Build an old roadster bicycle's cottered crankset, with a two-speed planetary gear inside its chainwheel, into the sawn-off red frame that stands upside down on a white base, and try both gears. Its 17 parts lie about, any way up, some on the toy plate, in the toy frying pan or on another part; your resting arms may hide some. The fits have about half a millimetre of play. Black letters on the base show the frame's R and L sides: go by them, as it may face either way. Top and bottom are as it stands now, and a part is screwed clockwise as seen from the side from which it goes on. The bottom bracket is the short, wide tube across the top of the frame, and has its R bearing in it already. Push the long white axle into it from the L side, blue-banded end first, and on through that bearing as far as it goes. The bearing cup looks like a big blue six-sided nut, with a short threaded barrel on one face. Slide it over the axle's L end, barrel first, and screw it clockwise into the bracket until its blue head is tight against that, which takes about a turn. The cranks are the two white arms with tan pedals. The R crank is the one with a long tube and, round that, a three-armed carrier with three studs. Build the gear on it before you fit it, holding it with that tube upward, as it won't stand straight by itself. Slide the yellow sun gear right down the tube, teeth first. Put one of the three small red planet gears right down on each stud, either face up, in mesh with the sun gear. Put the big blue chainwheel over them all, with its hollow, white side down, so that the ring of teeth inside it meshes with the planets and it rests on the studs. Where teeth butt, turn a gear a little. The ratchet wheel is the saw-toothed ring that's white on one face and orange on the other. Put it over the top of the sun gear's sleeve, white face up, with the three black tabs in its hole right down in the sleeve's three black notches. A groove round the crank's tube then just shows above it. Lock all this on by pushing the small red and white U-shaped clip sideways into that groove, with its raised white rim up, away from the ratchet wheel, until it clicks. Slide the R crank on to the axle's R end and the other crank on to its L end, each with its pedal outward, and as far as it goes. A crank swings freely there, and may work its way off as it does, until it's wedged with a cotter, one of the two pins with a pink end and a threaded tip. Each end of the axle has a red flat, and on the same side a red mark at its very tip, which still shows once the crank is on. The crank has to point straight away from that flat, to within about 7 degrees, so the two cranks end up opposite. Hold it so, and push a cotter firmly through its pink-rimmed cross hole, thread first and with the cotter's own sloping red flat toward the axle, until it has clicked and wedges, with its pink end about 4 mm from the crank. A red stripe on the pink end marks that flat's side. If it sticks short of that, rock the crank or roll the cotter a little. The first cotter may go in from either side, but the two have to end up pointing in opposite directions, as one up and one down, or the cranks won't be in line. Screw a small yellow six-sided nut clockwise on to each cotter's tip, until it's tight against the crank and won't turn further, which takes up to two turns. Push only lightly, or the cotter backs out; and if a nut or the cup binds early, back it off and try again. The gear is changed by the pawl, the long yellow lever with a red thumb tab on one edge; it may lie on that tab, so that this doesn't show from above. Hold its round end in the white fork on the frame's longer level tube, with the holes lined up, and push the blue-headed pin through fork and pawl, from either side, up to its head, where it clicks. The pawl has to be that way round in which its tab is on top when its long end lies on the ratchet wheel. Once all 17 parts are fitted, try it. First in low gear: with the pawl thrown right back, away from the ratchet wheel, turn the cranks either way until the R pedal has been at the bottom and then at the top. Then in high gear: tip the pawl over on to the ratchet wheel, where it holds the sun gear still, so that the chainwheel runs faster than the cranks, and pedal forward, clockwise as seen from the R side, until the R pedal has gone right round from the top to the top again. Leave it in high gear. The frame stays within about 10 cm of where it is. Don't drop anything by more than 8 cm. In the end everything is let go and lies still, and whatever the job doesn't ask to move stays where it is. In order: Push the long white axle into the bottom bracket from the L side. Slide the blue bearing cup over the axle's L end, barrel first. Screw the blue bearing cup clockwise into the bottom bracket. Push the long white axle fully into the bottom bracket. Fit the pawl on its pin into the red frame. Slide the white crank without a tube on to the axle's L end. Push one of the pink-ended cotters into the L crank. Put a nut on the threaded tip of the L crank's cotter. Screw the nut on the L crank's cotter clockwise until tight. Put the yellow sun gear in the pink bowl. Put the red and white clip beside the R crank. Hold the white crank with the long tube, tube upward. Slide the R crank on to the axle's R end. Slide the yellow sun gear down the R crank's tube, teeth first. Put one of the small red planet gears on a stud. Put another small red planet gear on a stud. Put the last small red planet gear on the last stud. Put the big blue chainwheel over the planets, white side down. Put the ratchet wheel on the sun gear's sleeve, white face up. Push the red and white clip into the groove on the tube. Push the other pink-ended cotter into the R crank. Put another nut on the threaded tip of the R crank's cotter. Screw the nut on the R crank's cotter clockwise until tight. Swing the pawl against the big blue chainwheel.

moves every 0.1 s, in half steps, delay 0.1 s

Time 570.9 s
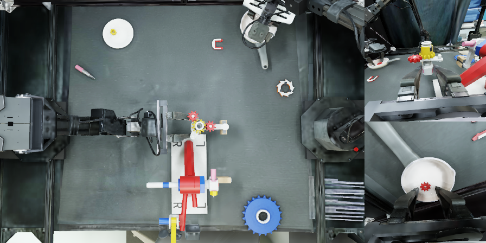C587 R563706344503600502410502543045 L511682256600500500500499400028

R504504494
R502502495
R502502495
R503504496
hold
